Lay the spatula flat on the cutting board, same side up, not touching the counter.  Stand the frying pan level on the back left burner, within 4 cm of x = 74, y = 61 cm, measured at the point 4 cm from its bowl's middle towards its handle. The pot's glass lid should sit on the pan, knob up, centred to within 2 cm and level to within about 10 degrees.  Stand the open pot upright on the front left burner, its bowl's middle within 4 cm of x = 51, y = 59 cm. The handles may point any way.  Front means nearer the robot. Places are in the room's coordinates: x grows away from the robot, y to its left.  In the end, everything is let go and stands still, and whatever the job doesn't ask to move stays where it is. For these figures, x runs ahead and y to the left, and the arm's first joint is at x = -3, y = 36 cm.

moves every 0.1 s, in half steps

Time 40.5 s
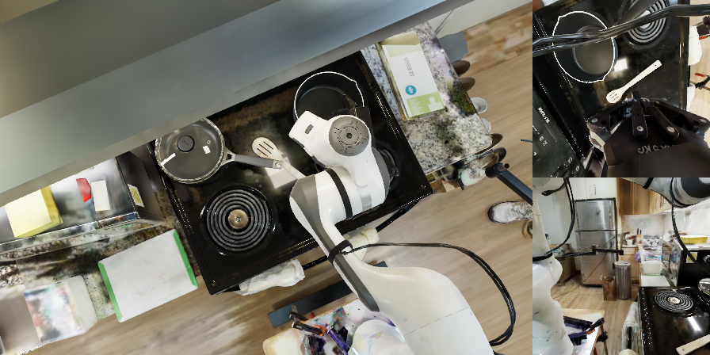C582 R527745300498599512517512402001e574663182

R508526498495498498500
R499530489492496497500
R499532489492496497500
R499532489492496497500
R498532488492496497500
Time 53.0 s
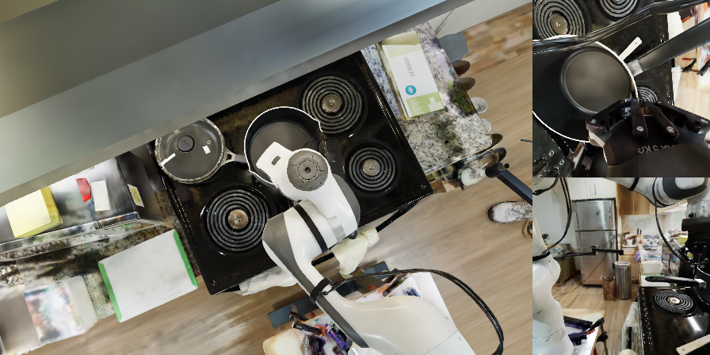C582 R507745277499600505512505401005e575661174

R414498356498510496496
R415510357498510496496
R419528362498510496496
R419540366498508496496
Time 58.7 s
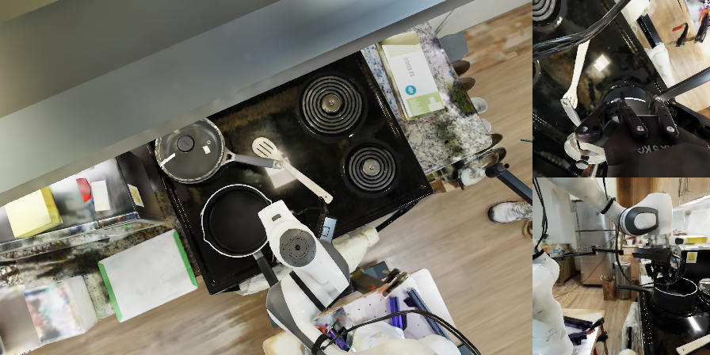C582 R508768252495600508473506404045e583660161

R615524591503536519500
R596534603501534520500
R581544613500534518500
R560562624499532516500
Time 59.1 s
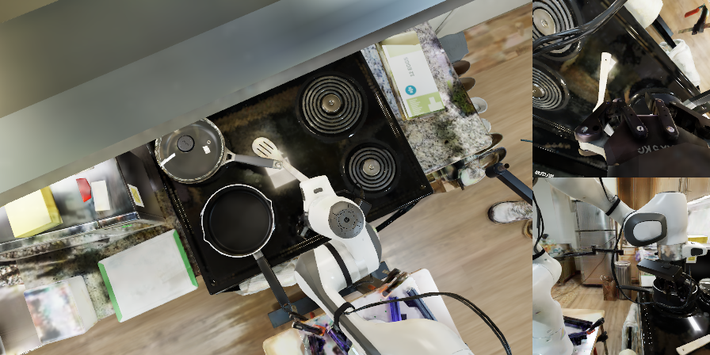C582 R523772268488599511453504412045e583660165

R544578633498530514500
R520592620498524513500
R504600608497520508500
R493592578498512505500
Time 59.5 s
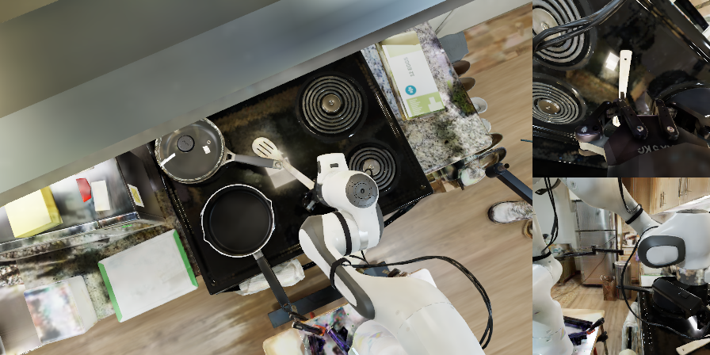C582 R528782282483598513441500419045e577662178

R487580554497508504500
R490550532
R493524517
R494504510
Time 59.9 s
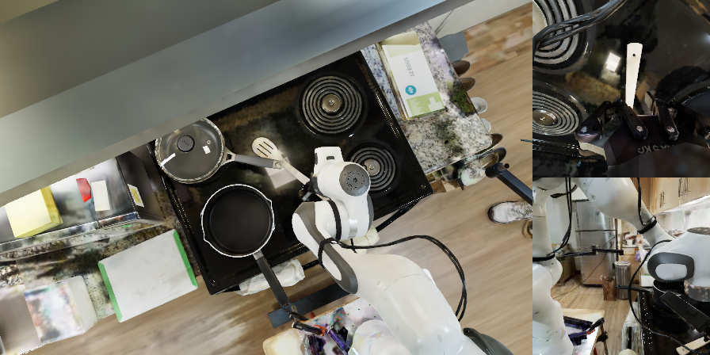C582 R527792289483598512437498423045e570665188

R496496505
R496494502
hold
hold
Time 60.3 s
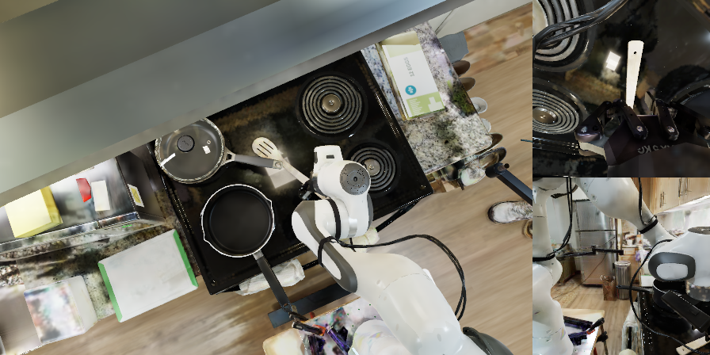C582 R527792289482598512437498422045e570665188

hold
hold
R497514499
R493532499
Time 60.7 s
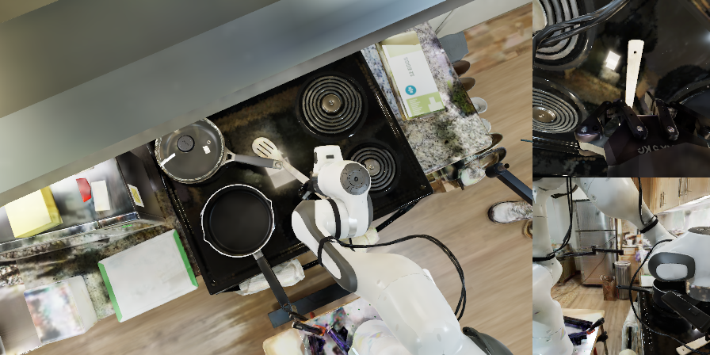C582 R526792289482598512438498421045e570665189

R491546500
R492556502
R495554503
R493548504
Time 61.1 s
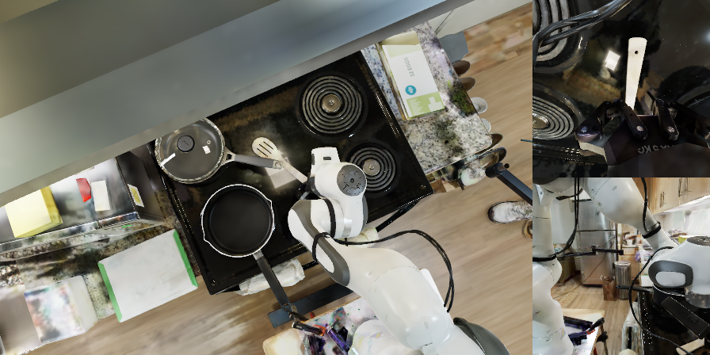C582 R525798290482598512438498422045e567667192

R493538504
R491530505
R492520506
R494512505
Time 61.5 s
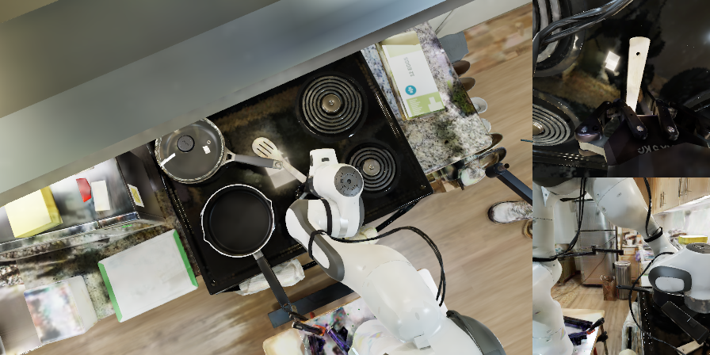C582 R525802290482598512438498422045e565668194

R494508505500500500460
R495508503500500500460
R496508502500500500460
R496510500500500500468
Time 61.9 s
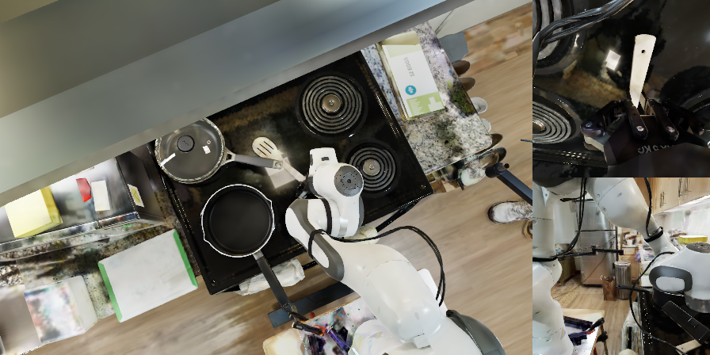C582 R525802290482597513438499422024e565668194

R496512497499500498477
R496512497499500498477
R499512498499500498478
R499512498
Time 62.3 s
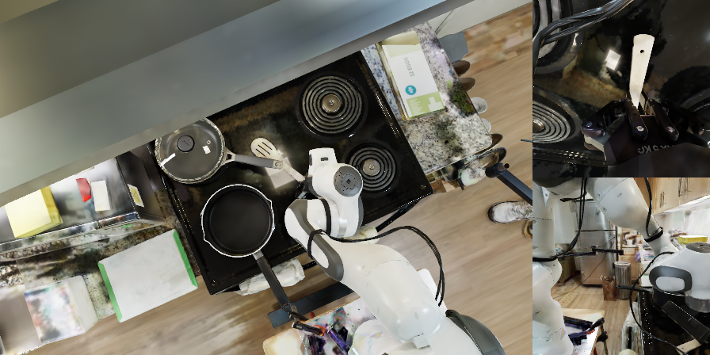C582 R524802290482597513438499421023e565668194

R501512497
R501512497
R501512497
R501494497
R502474499
R507460519
R513446538
R520448555
R528458562
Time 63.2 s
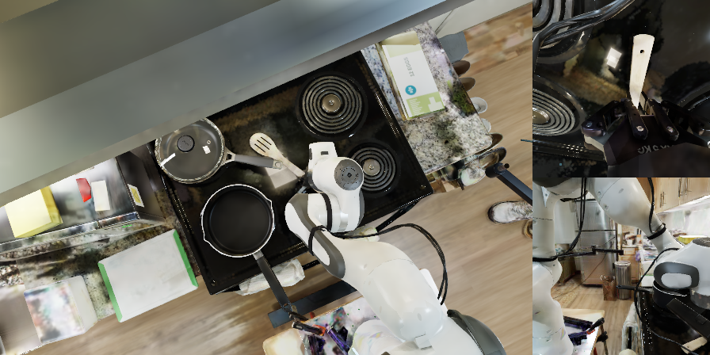C582 R524797295481597514439499421023e565668195

R527472547
R520482530
R515486515
R513486507
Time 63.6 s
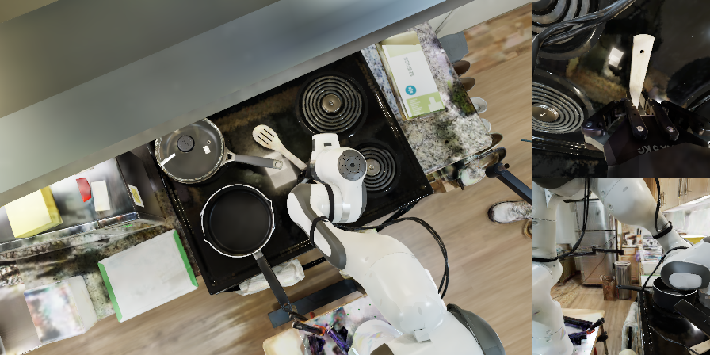C582 R525797299481597514437499422023e565669197

R513482502
R513480502
R513480502
R509484500
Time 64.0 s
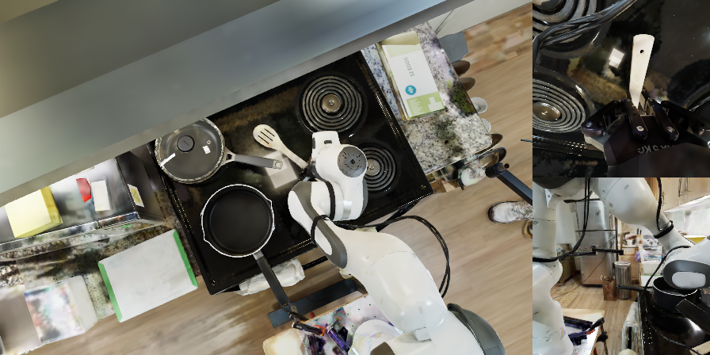C582 R526796301482598513439499421023e565669197

R505488497
R502492495
R499496494
R499500494
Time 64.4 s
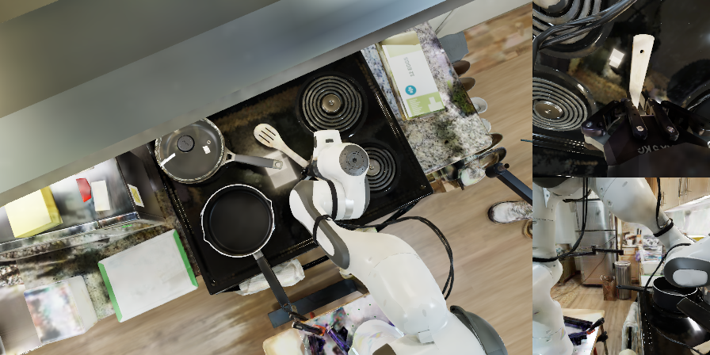C582 R527794301482598513439499421023e566669196

R499502494
R499502494
R499502494
R498502496
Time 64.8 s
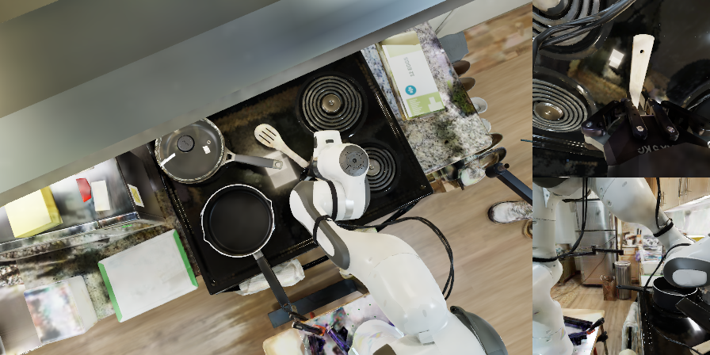C582 R527795300482598512438499422023e566669196

hold
hold
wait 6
R512496496
R525492492501498502490
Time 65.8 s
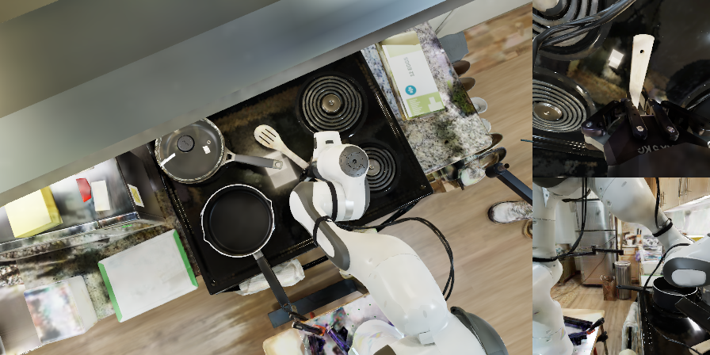C582 R527795299482598512438499421023e566668196

R533466503501494502490
R541440517501488502490
R527406526500482500490
R512380528498476501490
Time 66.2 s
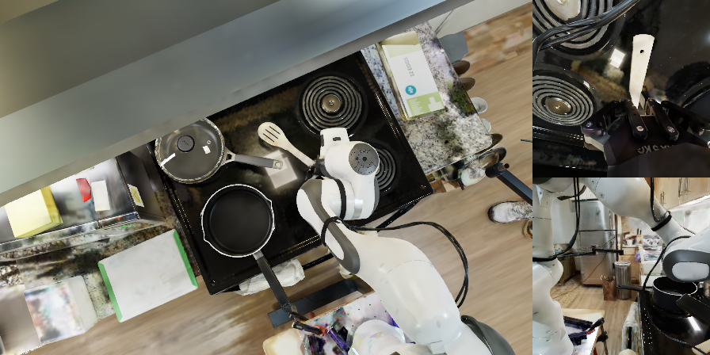C582 R530789301482597513440499420023e569667193

R477374503498472501490
R450380478498468501490
R425406442497464499490
R407426417497462499490
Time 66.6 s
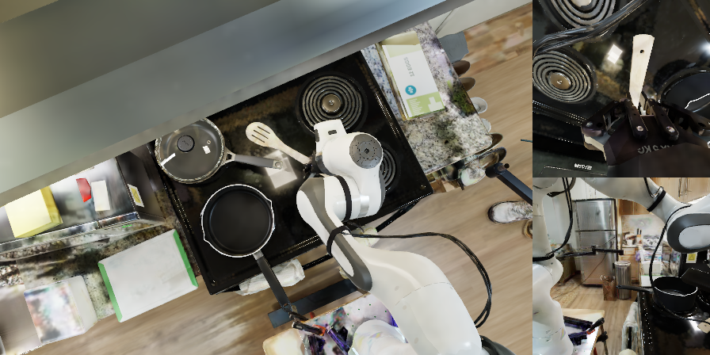C582 R523769298479597511451499413023e573664185

R399448401497460499490
R400462394497458499490
R404474390497458499490
R406480389499456498490
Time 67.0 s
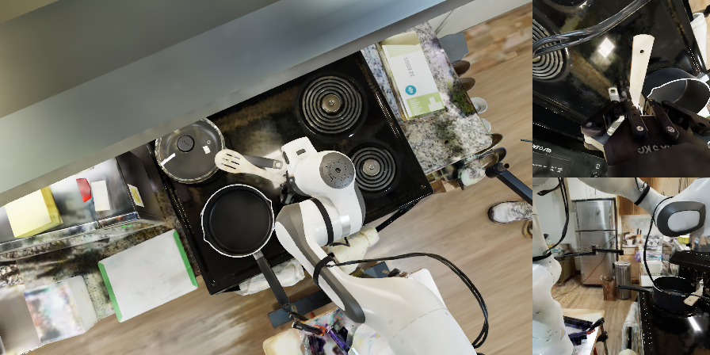C582 R508763285478597507466499406023e574662179

R407484391499454498490
R407486391499454498490
R406490393499454498490
R405492396497454499490
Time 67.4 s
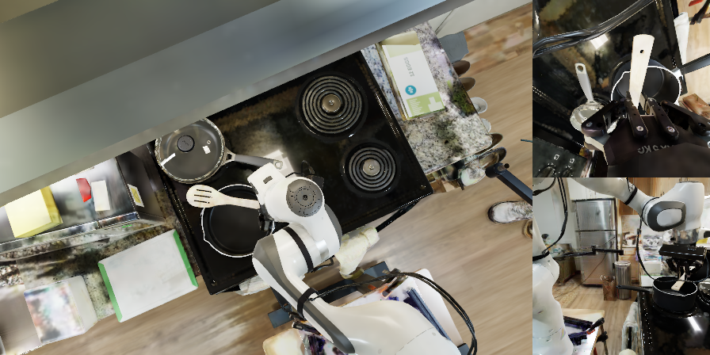C582 R490760266477597503488500401023e574661173

R404494397497452499490
R401496400498452501490
R396496403498454501490
R390496406496454502490
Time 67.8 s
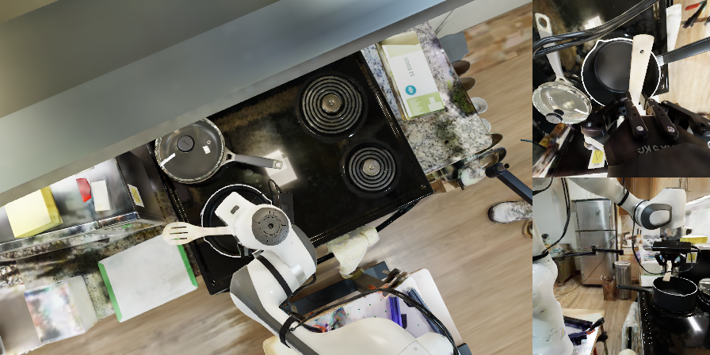C582 R475760250478598499510501400023e572661172

R383498410496454500490
R378502412494454501490
R371508416494454501490
R366514421494456501490
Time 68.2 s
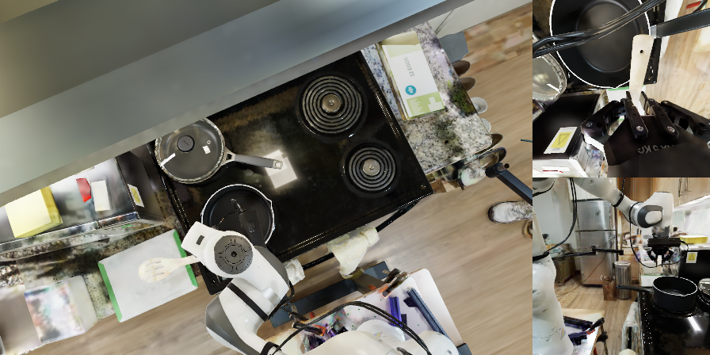C582 R458760234478598495530502405023e568662172

R363518423493456499490
R359520424493458499490
R354526432495460498490
R351532438495462498490
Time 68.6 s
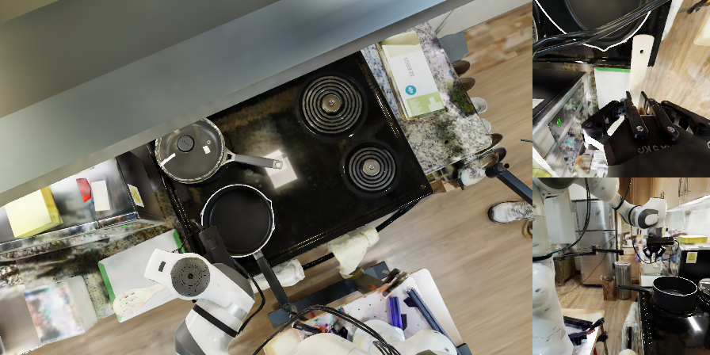C582 R442761222479597491544502410023e559664176

R348546451495464498490
R345560461494466497490
R361584489495472496490
R378606512495476496490
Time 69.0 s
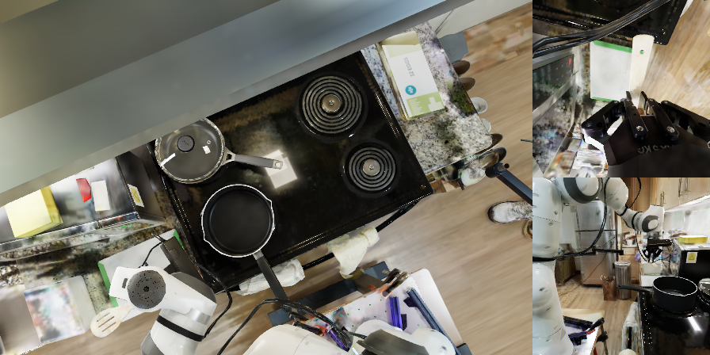C582 R422767213480597488557502418023e545671182

R414634538496482497490
R438652555495488498490
R459654555496492502490
R472648551498492501490
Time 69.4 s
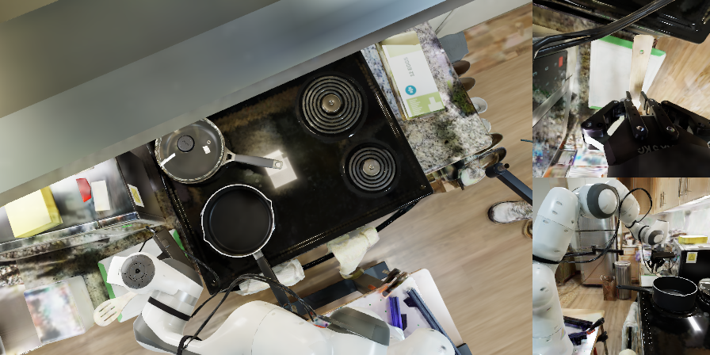C582 R414790218483598486560499420023e532683190

R479622538499492503490
R483598527499494503490
R482572518499494503490
R483556515499494503490
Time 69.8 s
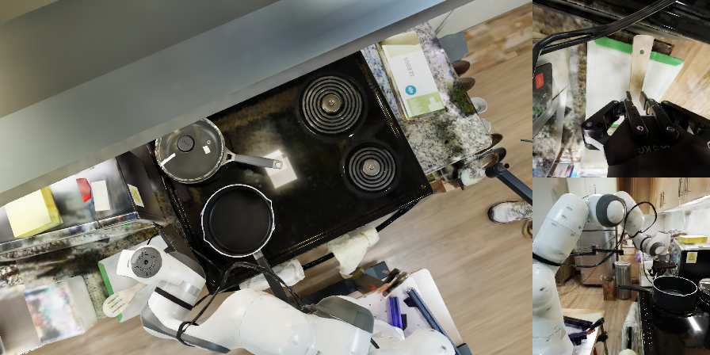C582 R414804220483598486560498420023e527690193

R485544515499494503490
R485540515499494503490
R485536515499494503490
R485536515499494503490
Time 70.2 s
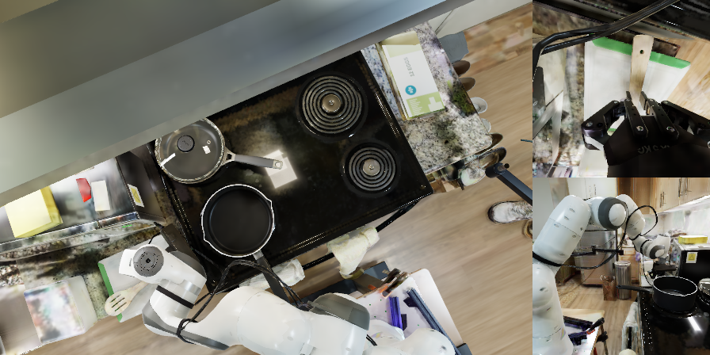C582 R414808220483598485561498420023e525691194

R487534514499494503490
R487532514501494502490
R487526514501494502490
R487520514501494502490
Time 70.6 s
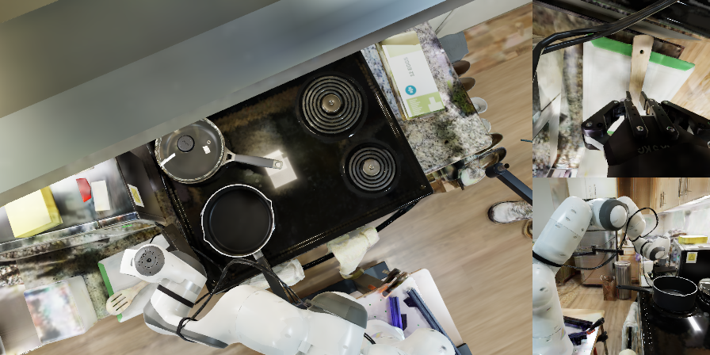C582 R413810220483598485561498421023e525693195

R486518512499494503490
R488516511499494503490
R489516510
R493512508
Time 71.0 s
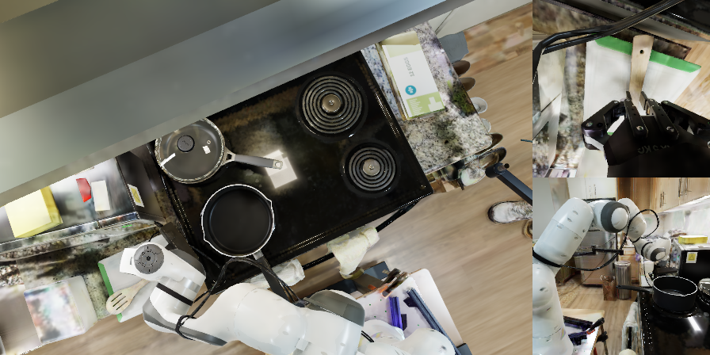C582 R412812222483597485563499422023e524694195

R496506505
hold
R499496498
R501494497
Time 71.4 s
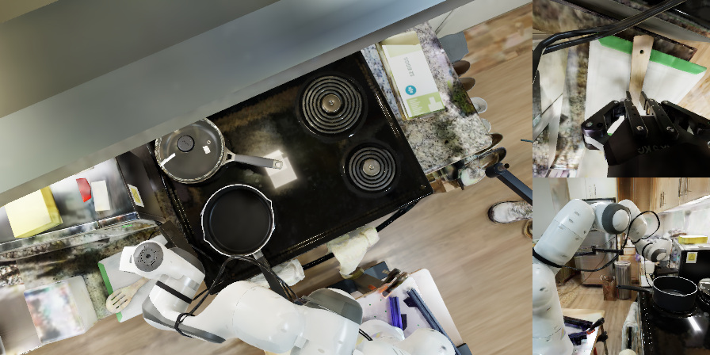C582 R411813222483597485563500422023e523696196

R503496496
R503498496
R504498495
R504498495
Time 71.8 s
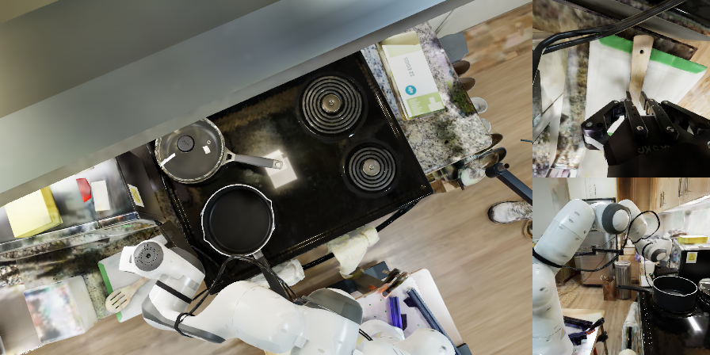C582 R411813222482597485563499422023e523696196

R504498495
R505498497
R505498497
R505498497
R505498497
R505498497
R505498497
R504498498
R504496498
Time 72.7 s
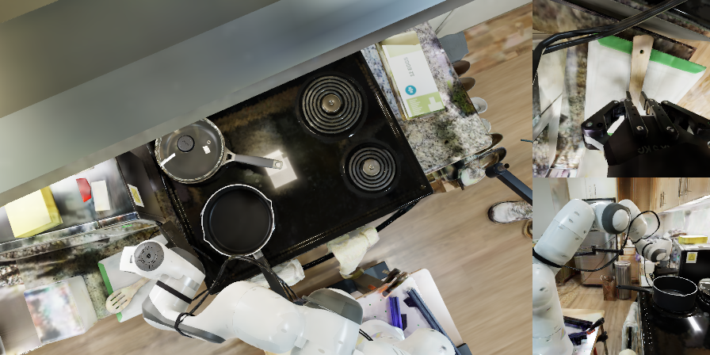C582 R412813222483597485563499422023e523695196

hold
hold
hold
hold
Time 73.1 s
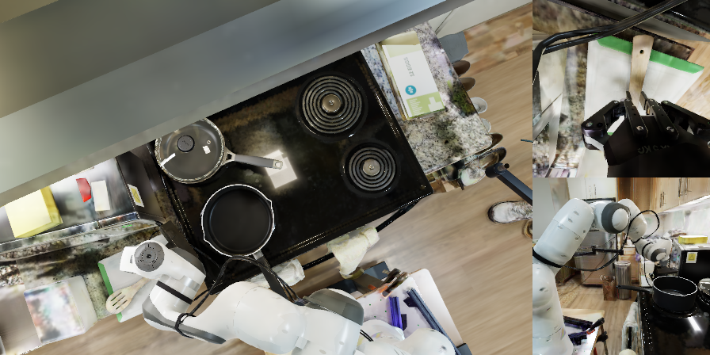C582 R412812222483597485563499422023e523695196

hold
hold
R498502501500500500523
R498502501500500500523
R498502501500500500523
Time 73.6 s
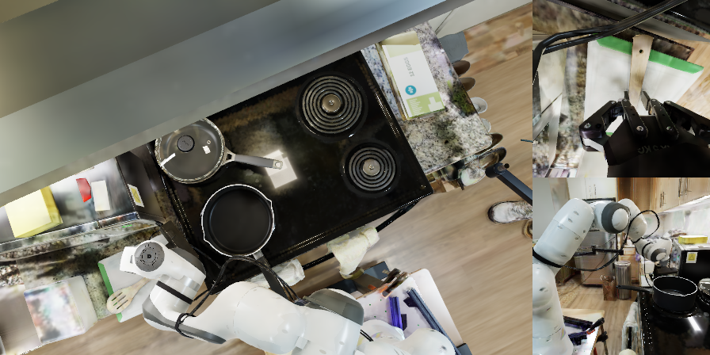C582 R412812222483597485563499422035e523695196

R498502501500500500515
R498502501500500500507
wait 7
R501486502
R505472504
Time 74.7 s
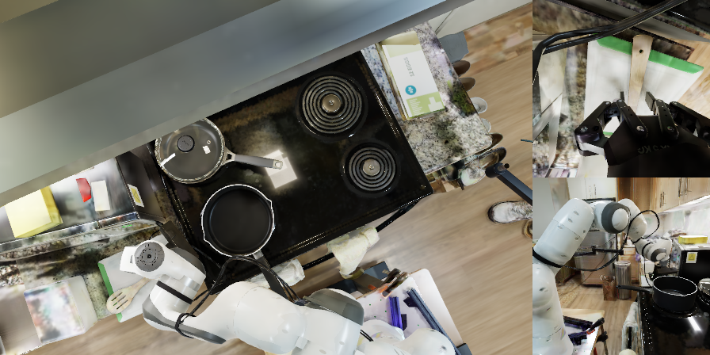C582 R412812222483597485563499422047e524694196

R509440509
R515412512
R523392513
R527382513
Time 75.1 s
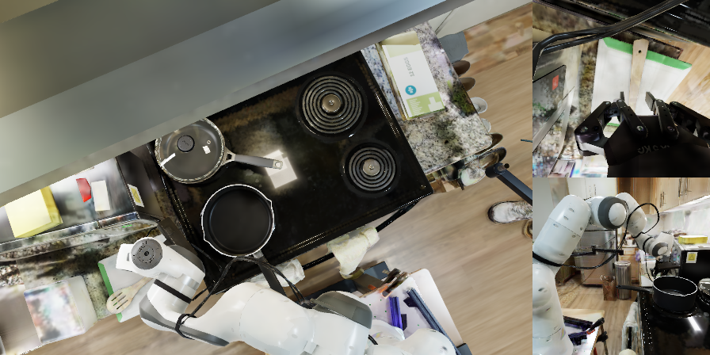C582 R413801225482597485563500422047e527690195

R527400509
R527424504
R521458498
R518484495
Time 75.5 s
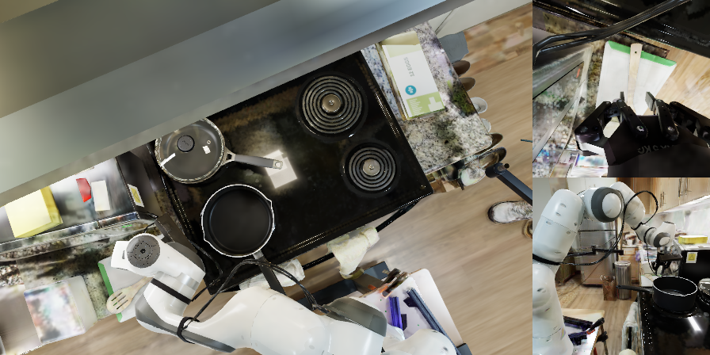C582 R414789226482597485563500422047e531685193

R514498493
R512502494
R511500494
R509496495
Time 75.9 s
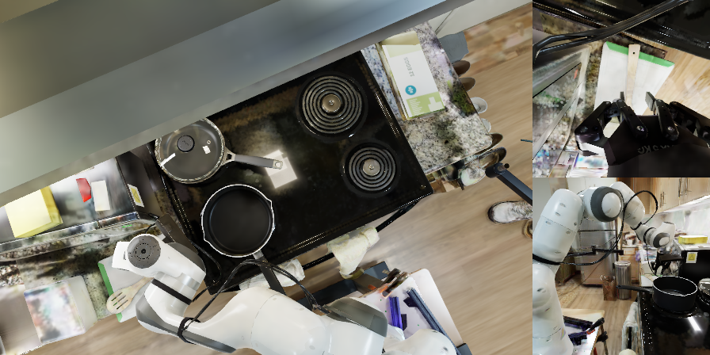C582 R415790226482597485563499422047e531685193

R507494496
R506494499
R504496500
hold
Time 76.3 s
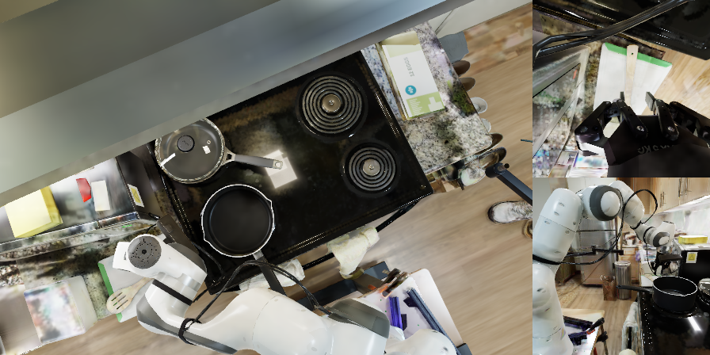C582 R416789225483597485563499422047e532684193

hold
hold
hold
hold
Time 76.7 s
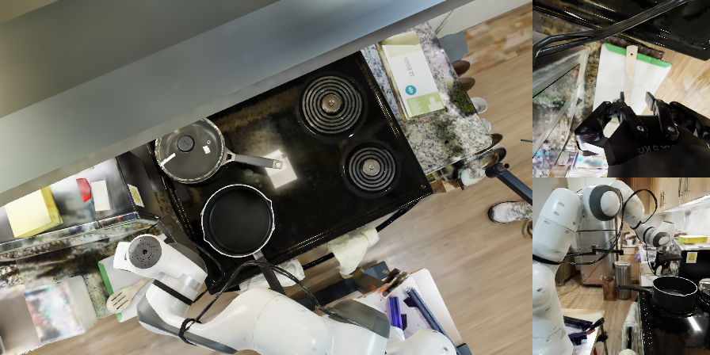C582 R416789225483597485563499422047e532684193

hold
hold
hold
hold
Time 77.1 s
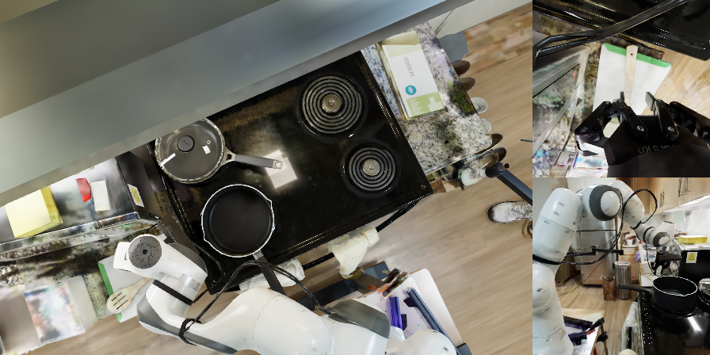C582 R416789225483597485563499422047e532684193

hold
hold
hold
hold
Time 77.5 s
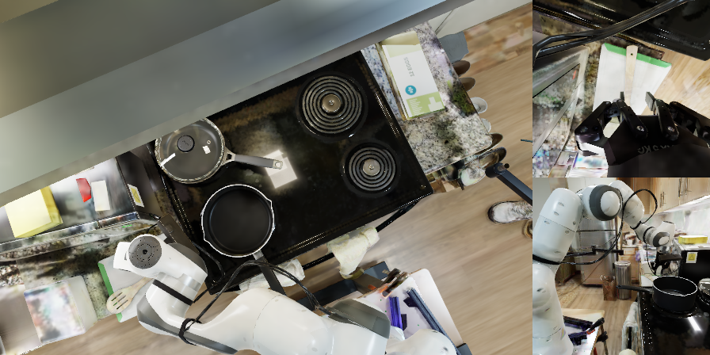C582 R416789225483597485563499422047e532684193

done
